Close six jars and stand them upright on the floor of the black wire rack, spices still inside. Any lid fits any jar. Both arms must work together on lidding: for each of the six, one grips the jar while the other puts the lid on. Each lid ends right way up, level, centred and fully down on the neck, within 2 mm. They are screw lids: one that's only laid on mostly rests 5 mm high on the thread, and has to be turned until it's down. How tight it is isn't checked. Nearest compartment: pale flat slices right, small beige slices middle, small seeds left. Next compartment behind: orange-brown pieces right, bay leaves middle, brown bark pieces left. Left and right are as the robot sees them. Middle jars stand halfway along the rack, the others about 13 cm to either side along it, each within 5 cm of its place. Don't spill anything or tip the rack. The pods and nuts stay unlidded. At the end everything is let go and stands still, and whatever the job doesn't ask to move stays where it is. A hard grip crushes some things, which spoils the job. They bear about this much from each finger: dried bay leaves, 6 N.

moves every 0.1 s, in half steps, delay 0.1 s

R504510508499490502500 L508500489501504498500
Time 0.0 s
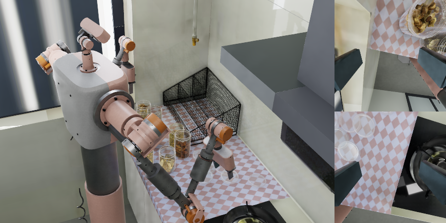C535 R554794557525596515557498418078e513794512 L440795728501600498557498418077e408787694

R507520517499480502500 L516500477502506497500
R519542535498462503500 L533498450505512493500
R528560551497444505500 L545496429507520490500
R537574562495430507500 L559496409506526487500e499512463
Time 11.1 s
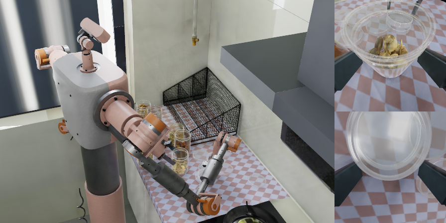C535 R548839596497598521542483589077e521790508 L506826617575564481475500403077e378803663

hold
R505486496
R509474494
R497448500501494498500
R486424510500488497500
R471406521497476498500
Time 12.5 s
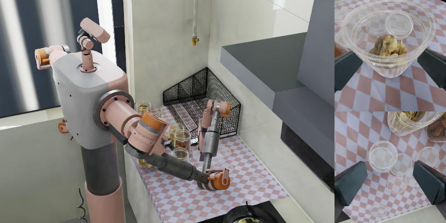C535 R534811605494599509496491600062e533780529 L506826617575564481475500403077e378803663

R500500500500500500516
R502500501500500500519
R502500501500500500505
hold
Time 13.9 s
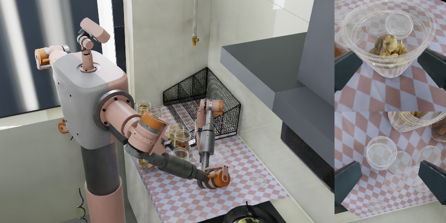C535 R536815605508600506493495600078e532780530 L506826617575564481475500403077e378803663

R521554488491496454500
R512540494493496468500
R505520496497498483500
R500506497
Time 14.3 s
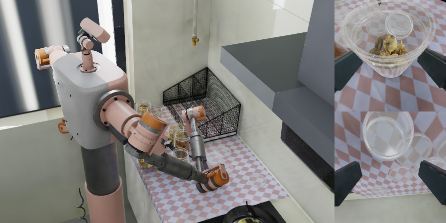C535 R541824603536593500492503600078e531782528 L506826617575564481475500403077e378803663

R500500500
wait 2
R507514497
R515528496499500502500
R519546497
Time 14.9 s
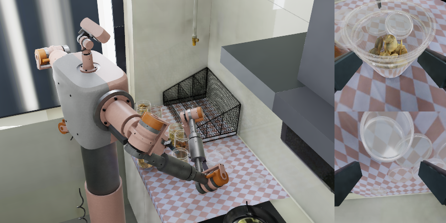C535 R541826603537593501491502600078e531783527 L506826617575564481475500403077e378803663

R521556498498502503500
R507544497
R491528499
R487518501
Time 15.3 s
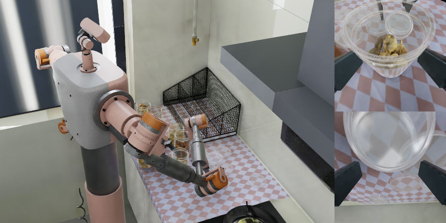C535 R544835603535594499492504600078e530784524 L506826617575564481475500403077e378803663

R487510501
R491504499
R494502498e485510497
R496502499500500500494e487510498
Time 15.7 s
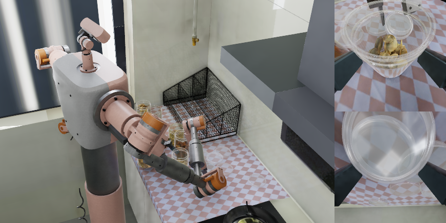C535 R542838602535594499492504600078e528785524 L506826617575564481475500403077e378803663

R497502500502500501494
R500500500500500500489
R500500500500500500494
R500500500500500500494
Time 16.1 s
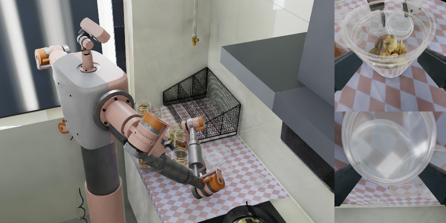C535 R541838602535594499491504600077e527786524 L506826617575564481475500403077e378803663

R500500500500500500494
R500500500500500500504
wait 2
R504488498499498504500
R508476499500496507500
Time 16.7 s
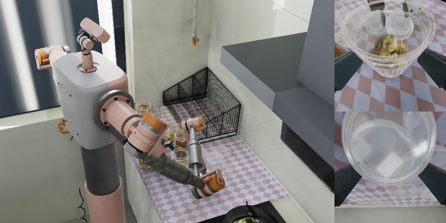C535 R541838602534594499491504599077e527786524 L506826617575564481475500403077e378803663

R510448500501492516500
R507426497499486522500
R502404504500482524500
R494392508499480526500
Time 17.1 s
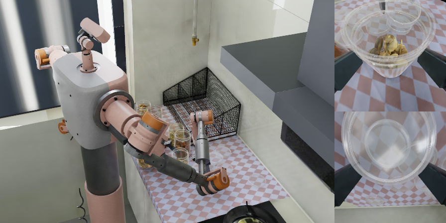C535 R541826602522598501481504598077e532782526 L506826617575564481475500403077e378803663

R480412522499480522500
R465438532499480516500
R441474546498478513500
R424504556499476509500
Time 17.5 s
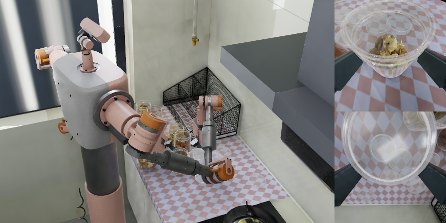C535 R536810607507600502466501594076e536775534 L506826617575564481475500403077e378803663

R421518554498478506500
R423520551498482506500e456514552
R443514536499488504500e461516538
R460510523500494503500
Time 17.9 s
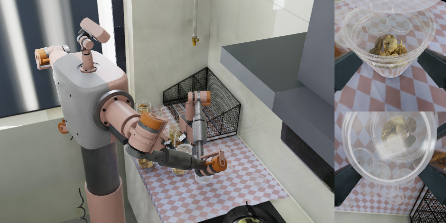C535 R521813617502600501453500588076e530776545 L506826617575564481475500403077e378803663

R480506511
R494502501
hold
hold
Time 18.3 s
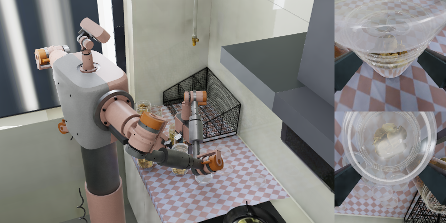C535 R517814619501600501451499587076e527778547 L506826617575564481475500403077e378803663

R500508497
R499516494
R498512496
R500504497
hold
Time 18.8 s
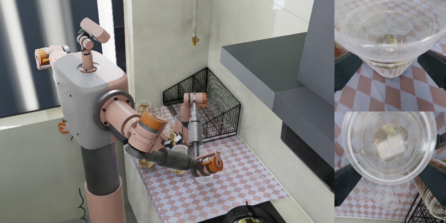C535 R517816619501600501451499587076e527779546 L506826617575564481475500403077e378803663

hold
R499504502
R497512500
R498514499
R500512500
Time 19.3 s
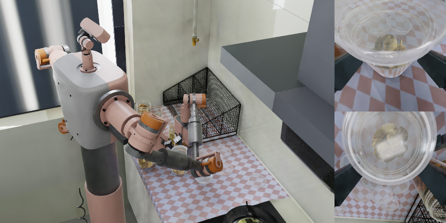C535 R516817619501600502451499587076e527779546 L506826617575564481475500403077e378803663

R502510501
R500508500
R500504500
hold
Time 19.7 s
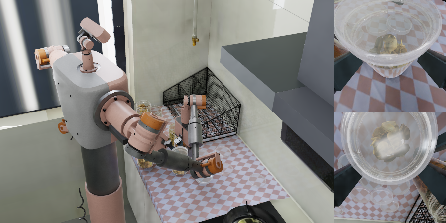C535 R517819619501600502451499587076e526780545 L506826617575564481475500403077e378803663

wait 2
R500502497500518500500
R501502496500534500500
R502500494500534500500
R503500492500534500500
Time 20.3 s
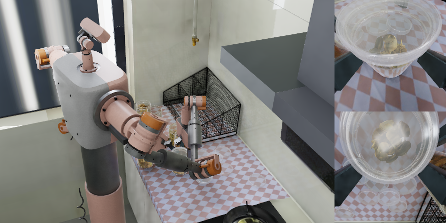C535 R517819618502600501466500594076e525781544 L506826617575564481475500403077e378803663

R501500491500536500500
R500500493500536500500
R500502493500534500500
R499502492500534503500
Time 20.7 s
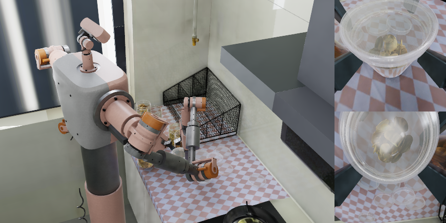C535 R518820616503600500493500600076e521783544 L506826617575564481475500403077e378803663

R499502492500536503500
R497502493500534500500
R498502496500518500500
R498502496500518500500
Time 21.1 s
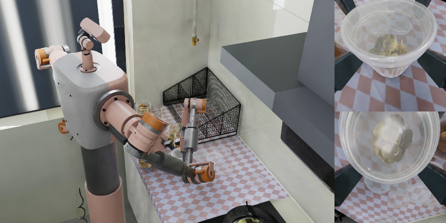C535 R518821614502600499518500598076e518786543 L506826617575564481475500403077e378803663

R498502496500526500500
R498500496500522500500
R498500496502520501500
R497500498502520501500
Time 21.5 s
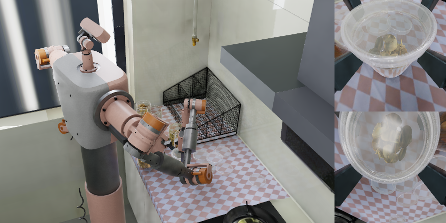C535 R518821613502600499534500594076e515787543 L506826617575564481475500403077e378803663

R497500498500520500500
R497500498500516500500
R497500498500516500500e503500495
R497500498500518500500e503500495
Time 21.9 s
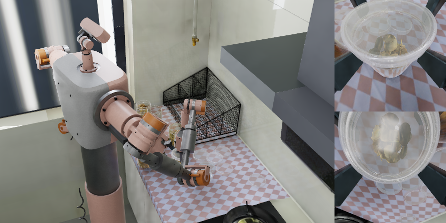C535 R517821612502600499547500588076e513788543 L506826617575564481475500403077e378803663

R500500497501518498500
R498500499502516501500
R497500498502516501500
R497500498500520500500
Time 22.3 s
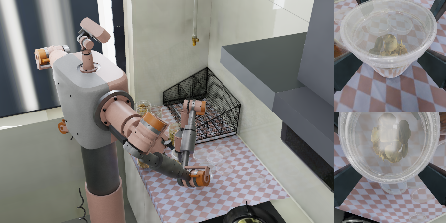C535 R517821611502600499558500581076e513789543 L506826618575564481476500403077e378803663

R497500498500520500500
R497500498500516500500
R498500499500508500500
Re507498497
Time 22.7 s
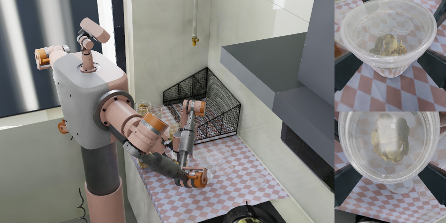C535 R516821611502600499568500573076e510790543 L506826618575564481476500403077e378803663

hold
hold
hold
hold
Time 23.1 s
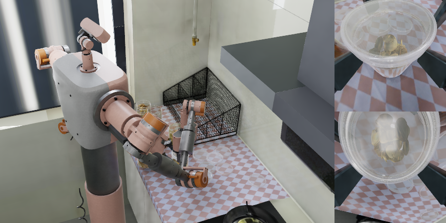C535 R516821611502600499569500573076e511789543 L506826618575564481476500403077e378803663

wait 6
R500500500500500500514
hold
hold
hold
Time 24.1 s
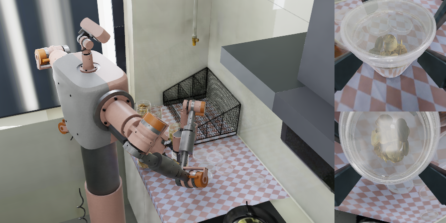C535 R516821611502600499568500573078e511789543 L506826618575564481475500403077e378803663

hold
R507500493
R514498488
R514484488
R513468492 Le490500476
R516470487502512501500 Le488500472
R519476479503522502500
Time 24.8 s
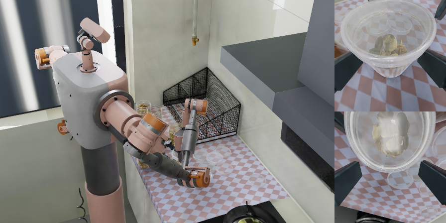C535 R518817608501600498569500572078e513789541 L506826617575563481475500403077e377803662

R534508462507552505500 L502480501
R546538449511578505500 L503460502
R550552440513584506500 L505422503498506499500
R551554438515586506500 L508388503500510497500e545492492
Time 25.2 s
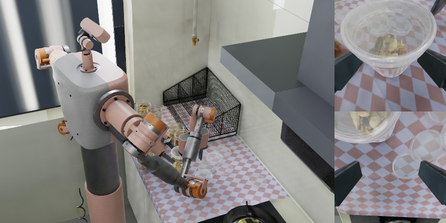C535 R526820601499600505593499535078e509793533 L505822618573565480475499403077e380802661

R546550442513576502500e449530423 L510370507500512497500e562486495
R540544447512566501500e451524434 L510366507497512498500
R529530462507546500500 L516380526500504497500
R517520475503528500500 L519398543500496497500e573476522
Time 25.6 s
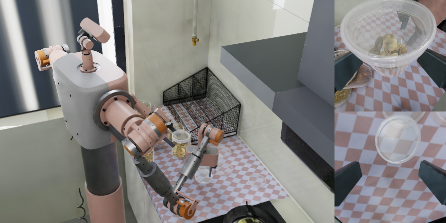C535 R535830590503599514598500482078e499799520 L507797619572565475467499405077e392799662

R507508490503512500500 L522428574500478497500e550482530
R501502496 L525454603501464496500
L525478618501456498500
L525488625500450500500e521490522
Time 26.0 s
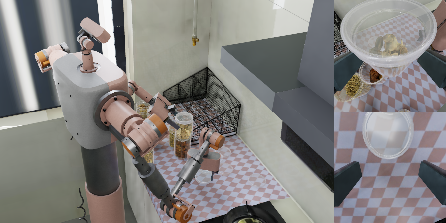C535 R537831587504599515597500474078e496800517 L511784636576564489486500401077e402796667

L528502624500452500500e520490541
L529514626504456501500
L531534619502462501500
L531552612502468501500e498496548
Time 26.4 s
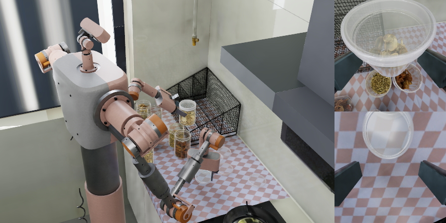C535 R537831587504599515597500474078e496800517 L517785662576563516522499402077e405794672

L530556597502474501500e499494560
L529556584503482502500
L520540555502490501500
L510528531e500494532
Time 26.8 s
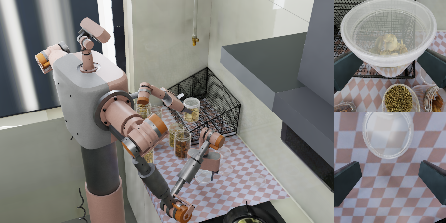C535 R537831587504599515597500474078e496800517 L524795681572563530539499408077e405793681

L504514512e500494527
L501504506
hold
hold
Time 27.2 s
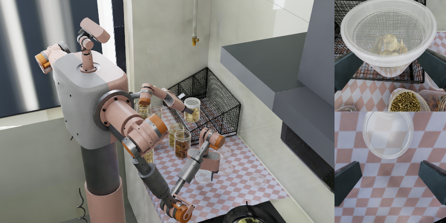C535 R537831587504599515597500474078e496800517 L525798684571563531540499409077e405792686

L498504499
L498504499
hold
hold
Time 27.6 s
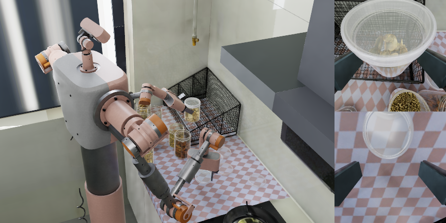C535 R537831587504599515597500474078e496800517 L525798684571563531540500408077e405792686

hold
hold
R498516503 L500510500
R498532506 L500518500499498502500
R496548509 L502542501
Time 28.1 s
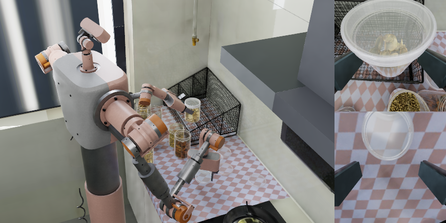C535 R537833588505599516596500473078e495800516 L525798684571563530540500408077e404793685

R495558514 L502560501e480506518
R500542517 L498570499e476508517
R505522521 L499574502
R505508518 L499558502
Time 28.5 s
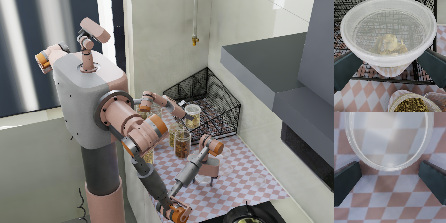C535 R537843591504599515596500473078e492801516 L526810684571563531541499409077e401794687

R502502514 L497540500
R501500508 L498524499
R503500507 L500516500
R502500504500500500494 L499508502
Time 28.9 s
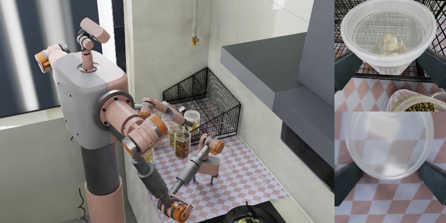C535 R538843593504599515596500473078e493801518 L525818684570564530540499408077e398795686

R500500503500500500494
R500500500500500500489
R500500500500500500494
R500500500500500500494
